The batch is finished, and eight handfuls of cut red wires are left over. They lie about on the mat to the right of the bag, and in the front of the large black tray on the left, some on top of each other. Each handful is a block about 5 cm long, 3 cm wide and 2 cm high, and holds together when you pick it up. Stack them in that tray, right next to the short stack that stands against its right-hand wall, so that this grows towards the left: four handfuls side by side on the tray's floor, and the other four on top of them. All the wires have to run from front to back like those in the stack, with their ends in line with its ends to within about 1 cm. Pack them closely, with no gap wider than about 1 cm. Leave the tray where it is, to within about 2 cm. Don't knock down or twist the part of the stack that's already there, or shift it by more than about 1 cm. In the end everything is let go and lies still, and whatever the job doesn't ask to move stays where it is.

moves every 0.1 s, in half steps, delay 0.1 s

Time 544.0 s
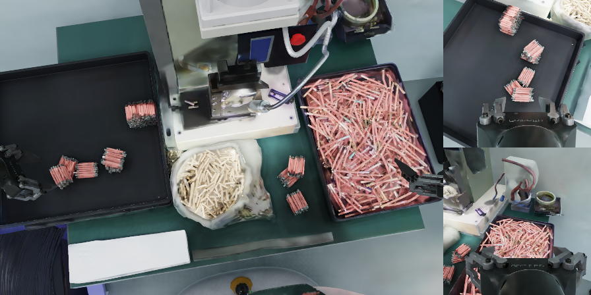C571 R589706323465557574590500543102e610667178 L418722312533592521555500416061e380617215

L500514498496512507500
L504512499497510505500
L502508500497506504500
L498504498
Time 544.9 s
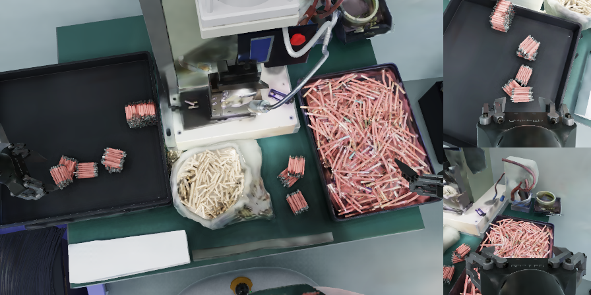C571 R589706323465557574590500543102e610667178 L418724313530594517549500413061e379614221

L510540502498498500494
L507534504498500500494
L503520505500500500465
L500508500500500500468
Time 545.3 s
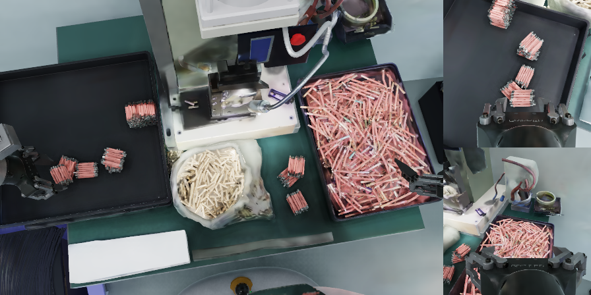C571 R589706323465557574590500543102e610667178 L420731313530594517550499413052e379613226

L500500500500500500478
L500500500500500500485
L500500500500500500485
L500500500500500500485
L506484509
L515470519500502500490
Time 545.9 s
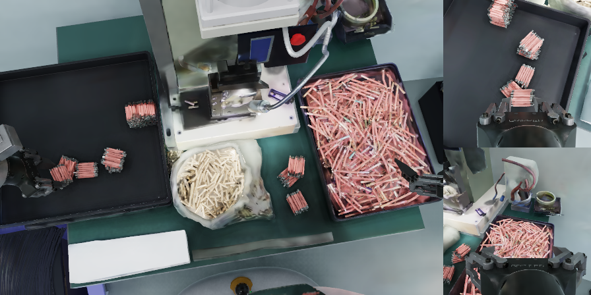C571 R589706323465557574590500543102e610667178 L420731313530594516550499413040e379613227

L527468540502510500490
L535476550502514500490
L534486554502514500490
L535496550500514500490
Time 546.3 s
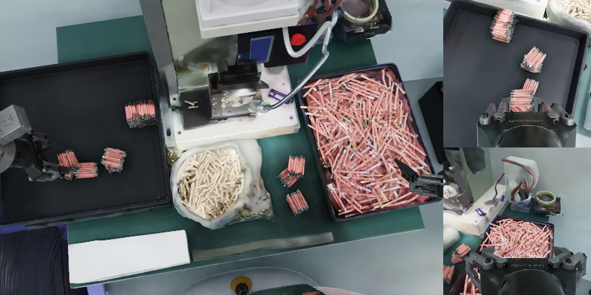C571 R589706323465557574590500543102e610667178 L426726321531594515544500410040e380611235

L536500554500516500490
L539498561500518500490
L538500563500518500490
L526500544500512500490
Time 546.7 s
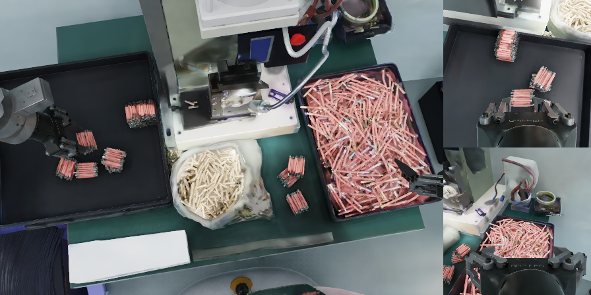C571 R589706323465557574590500543102e610667178 L434726332533594511533499405040e384608251

L521504539500510500490
L528508542500512500490
L522504533502508500490
L515510525502506500490
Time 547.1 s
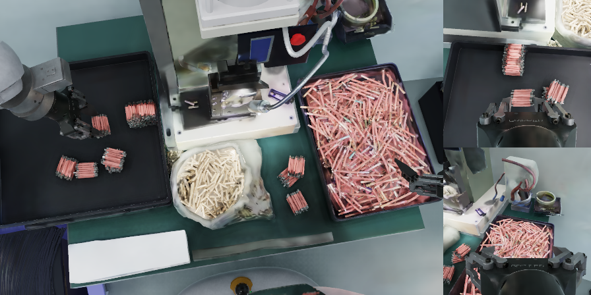C571 R589706323465557574590500543102e610667178 L440727340533594508524499403040e389608263

L516520524500508500490
L523518527500508500490
L511508518
L506512509500502500490
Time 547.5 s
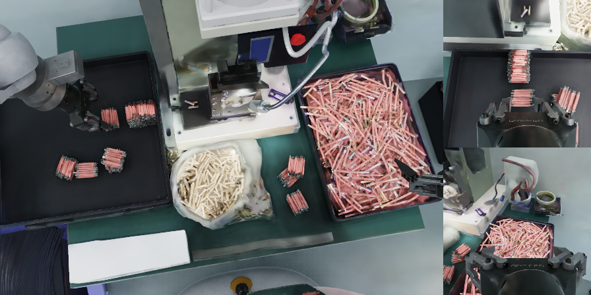C571 R589706323465557574590500543102e610667178 L443730344533594506520500402040e392609269

L507516507
L509516506
L507512507500502500490
L507510507
